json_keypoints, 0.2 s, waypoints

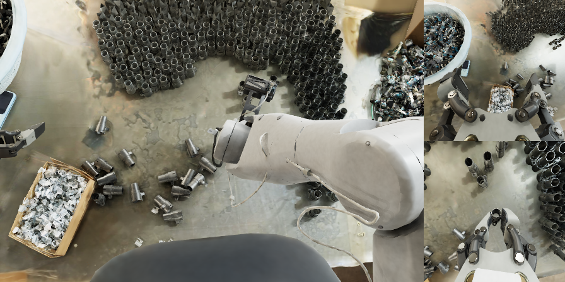R 487 -128 76, 48 -19 -86, -40 -92 -2, 20. L 460 351 282, 80 -21 -57, -25 -97 1, 121. Camera 181 -8 935, 31 -2 -95, -6 -100 0
{"right": {"points": [430.2, -105.1, 178.9, 495.1, -109.6, 76.1, 479.4, -146.2, 75.5]}, "left": {"points": [363.8, 375.7, 350.0, 442.3, 282.7, 282.8, 476.9, 419.0, 281.5]}}

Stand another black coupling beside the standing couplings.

{"right": {"points": [441.3, -117.5, 168.7, 514.4, -135.7, 74.8, 506.9, -154.2, 74.6]}}
